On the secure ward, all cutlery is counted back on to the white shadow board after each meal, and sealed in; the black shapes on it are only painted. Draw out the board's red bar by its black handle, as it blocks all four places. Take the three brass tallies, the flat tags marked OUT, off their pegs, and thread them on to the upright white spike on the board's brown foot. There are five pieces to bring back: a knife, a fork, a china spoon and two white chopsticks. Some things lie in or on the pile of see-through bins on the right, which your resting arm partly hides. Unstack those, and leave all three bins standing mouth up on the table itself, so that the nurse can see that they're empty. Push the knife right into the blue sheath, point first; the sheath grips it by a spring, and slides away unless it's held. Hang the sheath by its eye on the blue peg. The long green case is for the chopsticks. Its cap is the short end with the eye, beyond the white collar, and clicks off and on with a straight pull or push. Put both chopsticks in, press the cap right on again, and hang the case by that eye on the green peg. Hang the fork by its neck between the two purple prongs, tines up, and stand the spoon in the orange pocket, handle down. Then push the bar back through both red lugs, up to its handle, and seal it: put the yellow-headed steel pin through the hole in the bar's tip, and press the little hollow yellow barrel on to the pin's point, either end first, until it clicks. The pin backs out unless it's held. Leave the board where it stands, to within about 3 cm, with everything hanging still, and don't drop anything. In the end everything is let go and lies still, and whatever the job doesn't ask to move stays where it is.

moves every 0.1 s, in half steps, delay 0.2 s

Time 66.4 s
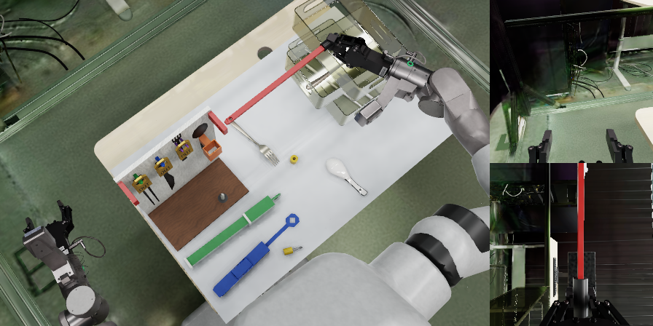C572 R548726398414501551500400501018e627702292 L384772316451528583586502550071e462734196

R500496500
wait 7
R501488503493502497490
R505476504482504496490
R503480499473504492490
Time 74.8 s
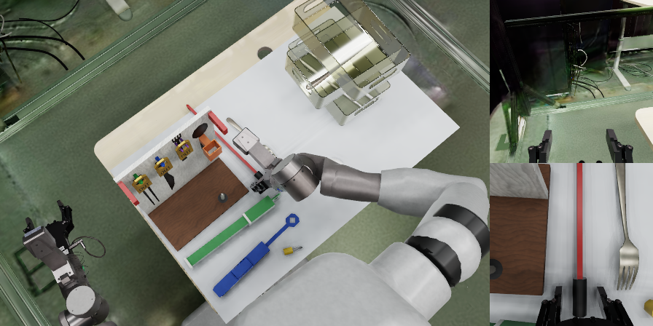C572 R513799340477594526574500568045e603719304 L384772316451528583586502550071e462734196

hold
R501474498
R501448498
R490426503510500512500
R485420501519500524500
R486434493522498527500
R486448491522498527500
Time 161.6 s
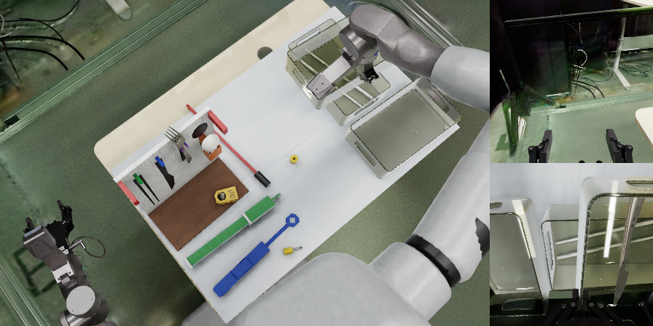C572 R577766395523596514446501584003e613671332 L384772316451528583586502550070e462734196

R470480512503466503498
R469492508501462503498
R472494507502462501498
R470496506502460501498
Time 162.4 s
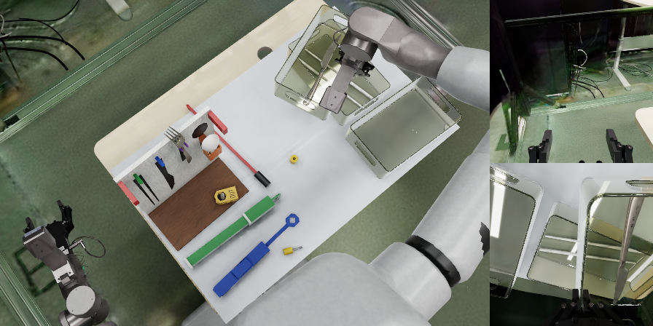C572 R569761397514596523412501548003e615669330 L384772316451528583586502550070e462734196

R461496507501460503498
R459496508501462503498
R459498508501462503498
R458498510501462503498
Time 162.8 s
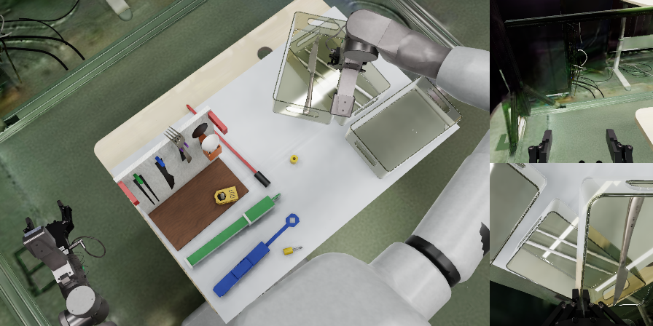C572 R562761398506596526402501520003e614669331 L384772316451528583586502550070e462734196

R456498509499462502498
R456496509501462503498
R456496509501464503498
R460498509500470500498
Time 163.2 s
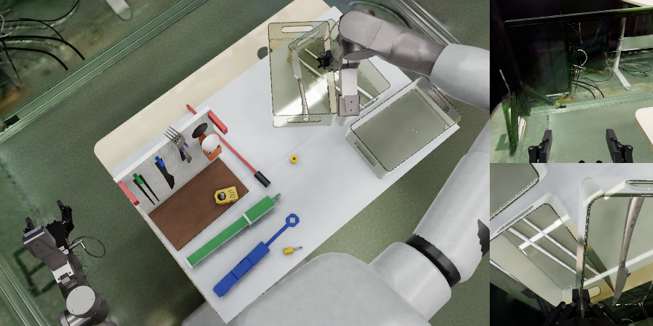C572 R554761399498596527400500492003e612670332 L384772316451528583586502550070e462734196

R460498509501474503498
R456502509501468503498
R454506508499464502498
R448518508499462502498
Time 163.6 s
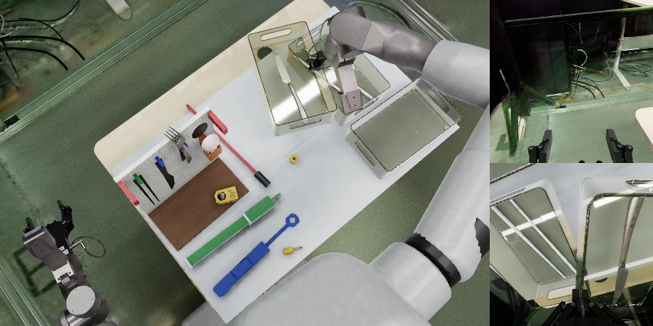C572 R548762401492596526405501470003e608671335 L384772316451528583586502550070e462734196

R448526508499462502498
R464550504499474502498
R481564499499488502498
R493564497498494499498
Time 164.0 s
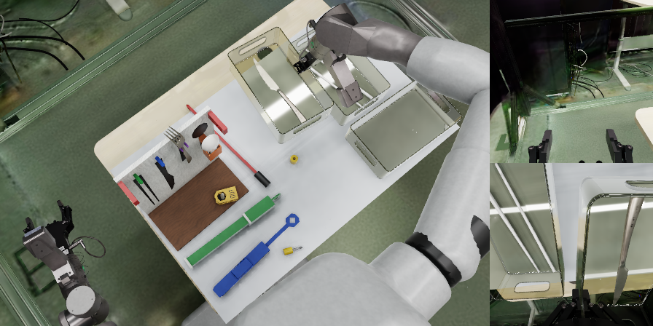C572 R538767402485596523415500447003e603673338 L384772316451528583586502550070e462734196

R493536497
R494528500
R494530500
R497534497
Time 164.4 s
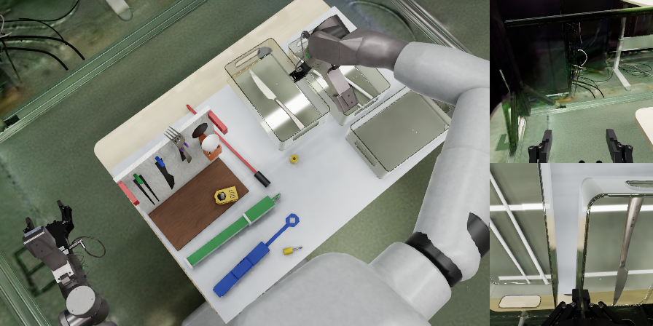C572 R538776403485596522416500445003e599676339 L384772316451528583586502550070e462734196

R495526496
R494520498
R494516500
R496510500
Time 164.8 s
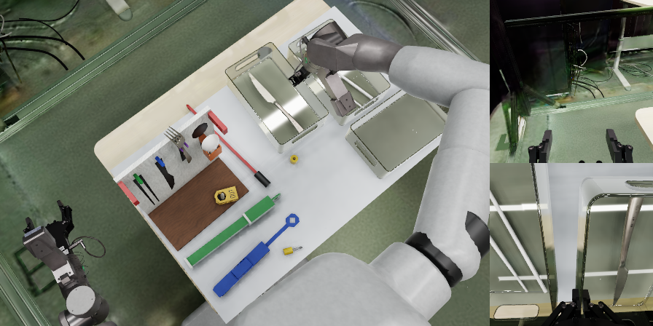C572 R538782402486596522416500445003e597678340 L384772316451528583586502550070e462734196

R496510500
R494512500
R494514498
R494512498
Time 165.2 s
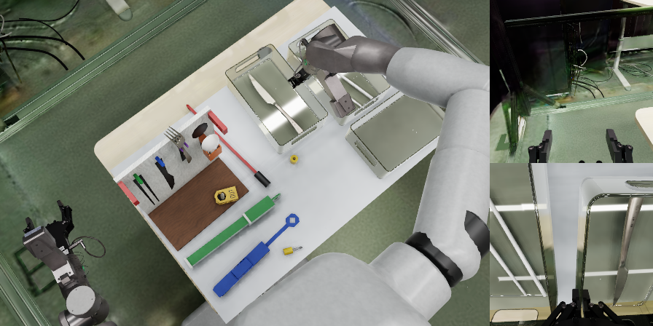C572 R538784402486596522416500445003e596679340 L384772316451528583586502550070e462734196

R496506499
R494502500
R494500498
R496500499
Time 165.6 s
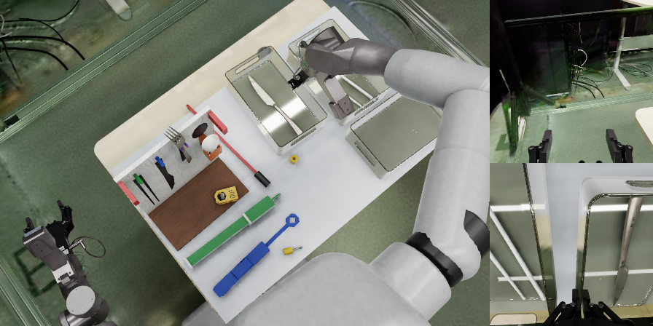C572 R538786402485596522416500445003e595680340 L384772316451528583586502550070e462734196

R496500499
R496500499
R496500499
R496500499
R496500499
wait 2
R498500499500500500523 L510502495498504499460
R498500499500500500523 L519504490496508500460
R498500499500500500518 L527506485495510502461
L535506481495514502480
R498474499 L542510479494516500491
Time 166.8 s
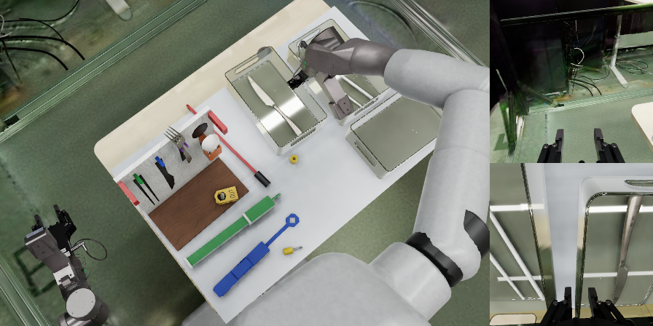C572 R538786402485596522416500445024e596679340 L387772314454529584588504547028e462733193

R498448499 L541510475491516501500
R505438493498512506500 L546510474491518501500
R511444481496526509500 L546508474491518501500
R519466473493532508500 L546510474491518501500
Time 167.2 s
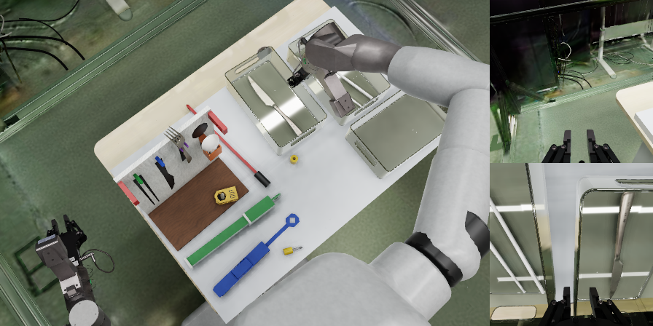C572 R537778401485596522414498448025e599677339 L395774310465533587593506536020e461732185

R518482470493534508500 L548508475491518501500
R521492467493536508500 L546510474491518501500
R522496463493536508500 L548510475493518502500
R522498465491536507500 L546510474493518502500
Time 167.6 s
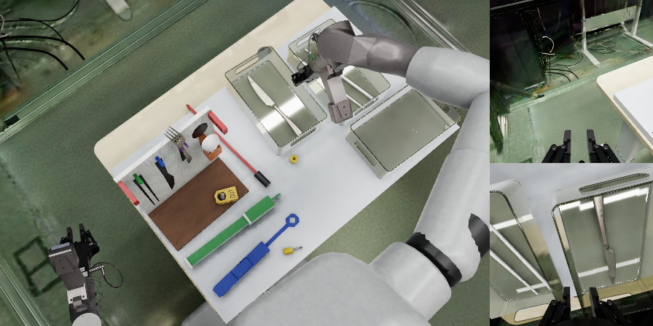C572 R540773395484596521405490472025e606674336 L404776305475539589597508523020e460729178

R519498467490534509500 L548510475491518501500
R517498472492534510500 L545508476491518501500
R519498473493536508500 L545508476491518501500
R515498476491536507500 L541510477493516502500
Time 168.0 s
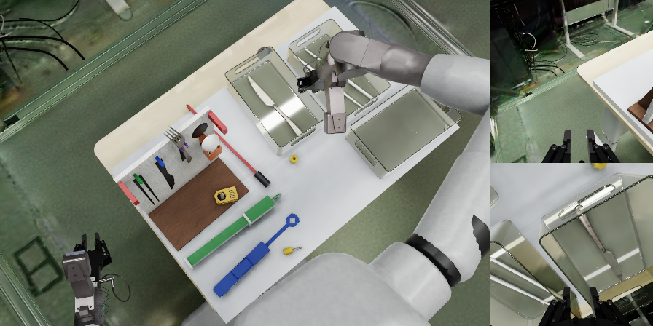C572 R543772389482596520402482498025e611672332 L413778301486543589599510511020e459726172

R512498479493536508500 L537508480493514502500
R511500483493536508500 L532506484495512502500
R509502482492534510500 L524504488496510500500
R507502488492536510500 L521504489496508500500
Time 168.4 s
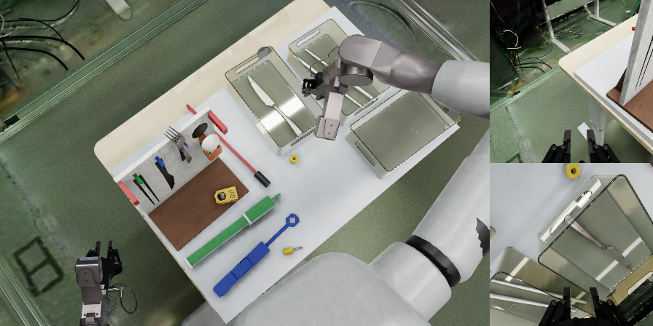C572 R545772385481596519406476525025e615671330 L420779297494547588599511501020e457723167

R506502489493536508500 L521504489496508500500
R503500493493530506500 L526504486496510500500
R502502494493526506500 L530506483496512500500
R501502496493528506500 L537508482494514500500
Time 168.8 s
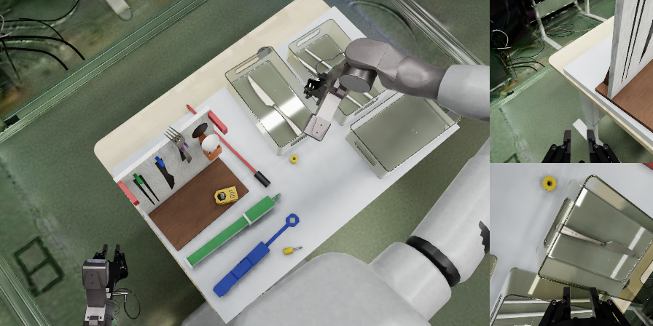C572 R545772383479596519417472549025e617670328 L424780294499550587599511495020e456721165

R501502496495530507500 L543508477493516502500
R500502496495532509500 L545508476493518502500
R500504496492534510500 L548510475491518501500
R500504496493536508500 L546510474491518501500
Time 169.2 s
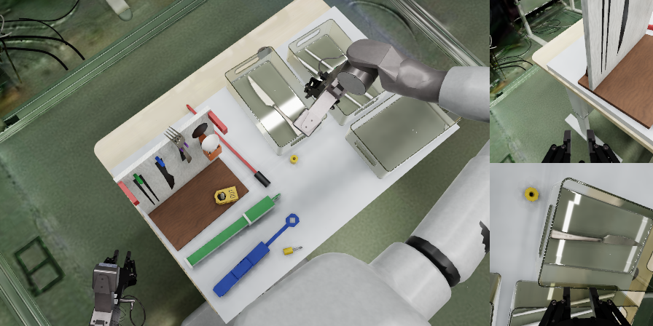C572 R545772383478596520432470567025e617670328 L432782290508554584598511484020e454719162

R500502496493536508500 L548508475491518501500
R496502492492536510500 L541508477493516502500
R498504495493536508500 L537506480494516500500
R498504493493534508500 L532506484496512500500
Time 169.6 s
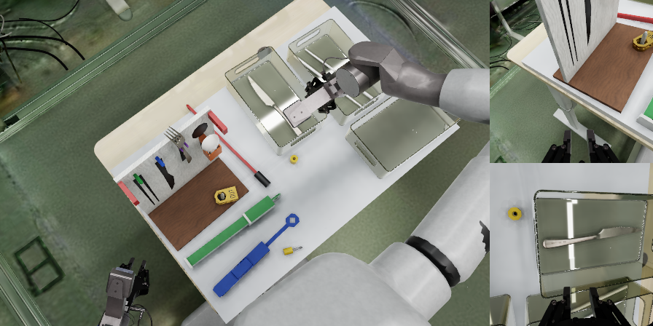C572 R544772382477595521455471584025e618670328 L440783286517558579595511472020e452716160

R496504492493534508500 L524504488496510500500
R496504492493532508500 L523504489496508500500
R498504493493528506500 L519502490497508501500
R496504492493528506500 L526502488497510501500
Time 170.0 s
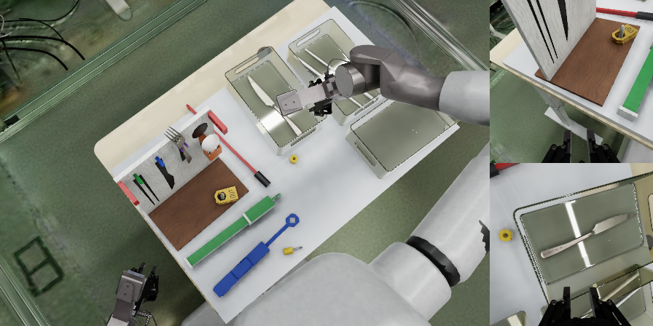C572 R544773381477595521479474594025e618670327 L445785283523561576593510464020e450714158

R496504492493528506500 L530506483496512500500
R495504492493530506500 L537508480494514500500
R494504493493534508500e499516497 L541508477491516501500
R490504492491534507500e498518499 L546508474491518501500
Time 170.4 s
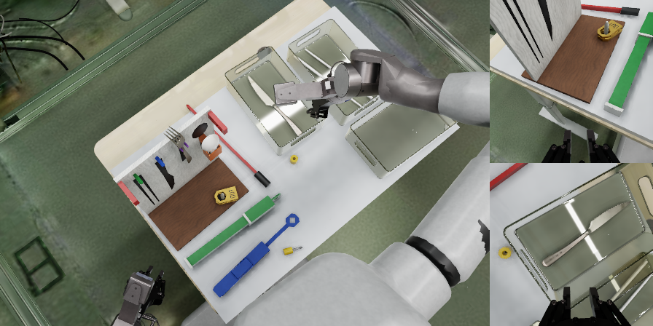C572 R543773380477595522501478597025e618671327 L450786280528563572590509457020e449712158

R494510487490536505500 L548506475493518502500
R492510488490536505500 L546508474491518501500
R488504491492536505500 L548508475492518499500
R489504494492536505500 L545506476494518500500
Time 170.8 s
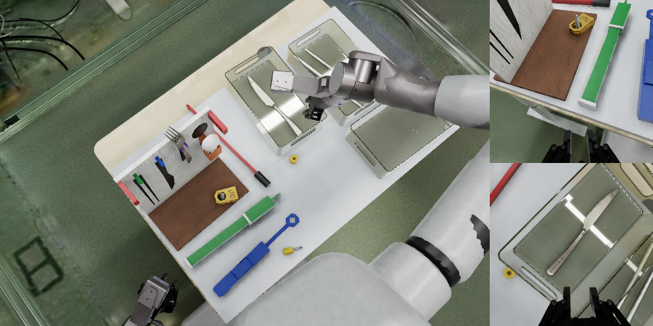C572 R541774378478595522528485595025e617674328 L459788275536568564584507446020e447711157

R488504493490534505500 L545506476493518502500
R487504495490534503500 L545506476493518502500
R488504498491536501500 L544506478493518502500
R486508497490536503500 L543506477491518501500
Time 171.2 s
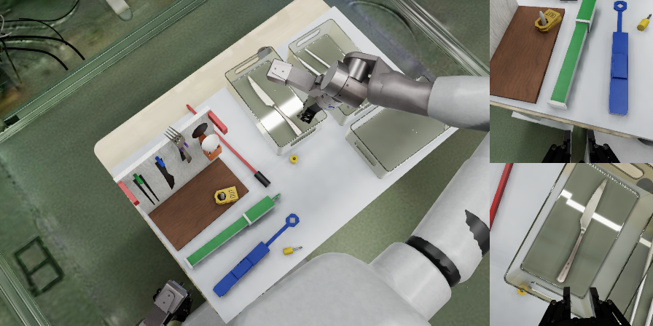C572 R539774377481596521553492585025e615677329 L468789270543571556577504436020e445710157

R485510499490536503500 L542506479494518500500
R487528500492534504500 L536504484496514500500
R486544497492532504500 L532504484496512500500
R497556497494520500500 L518500492497508501500
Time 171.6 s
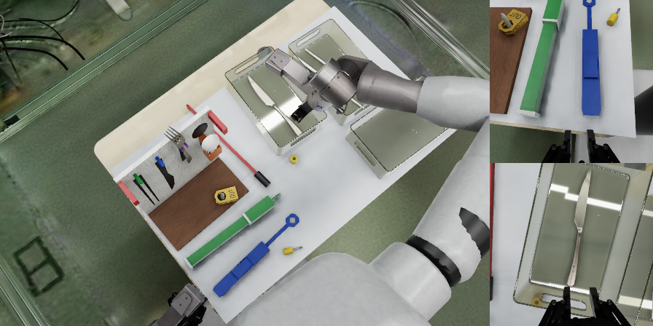C572 R535776376483597519573499569025e611681330 L476791266548574547569501427020e444710158

R500554500498506499500 L505498498
R504548500
R506532496
R505526498
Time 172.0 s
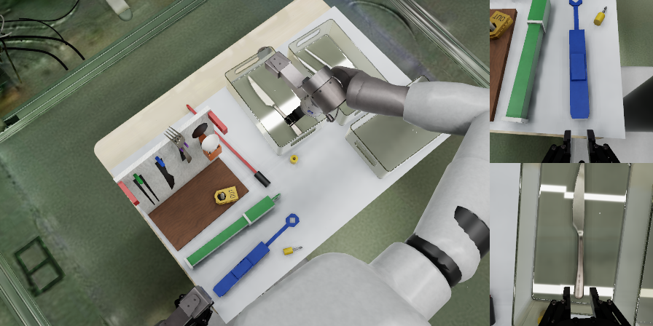C572 R534786376484597518578501563025e608686331 L478791265550575544566500425020e444710159

R504526501
R504526500
R504522500
R504520500
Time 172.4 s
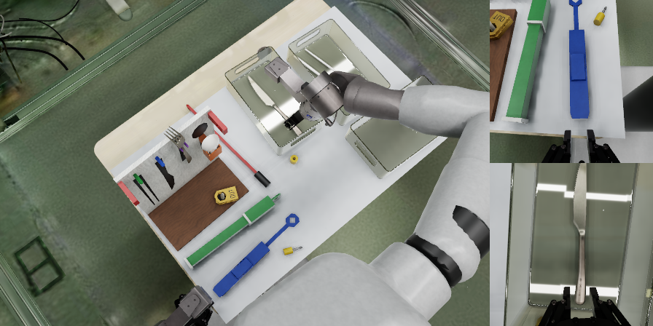C572 R534790376485597518578501562025e606688331 L478791265550575544566500425020e444710158

R504518500
R504518500
R504518500
R504514500
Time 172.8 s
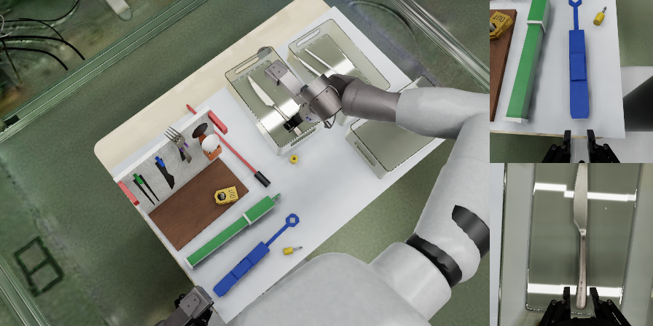C572 R534793376484597518578501562025e605689331 L478791265550575544566500425020e444710159

R504508500
R504504501
R504504500
R504504500
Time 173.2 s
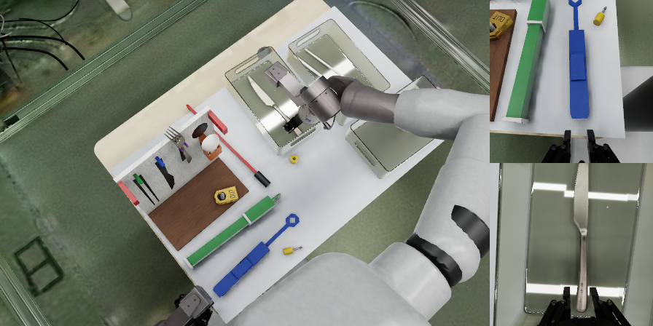C572 R535795376485597518578501562025e605690331 L478791265550575544566500425020e444710159

R504502500
R504502501
R504502501
R504502501
R504502501
R504502501
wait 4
R503506499
R503510497
R504510495
R501510496
R503512497501500503500
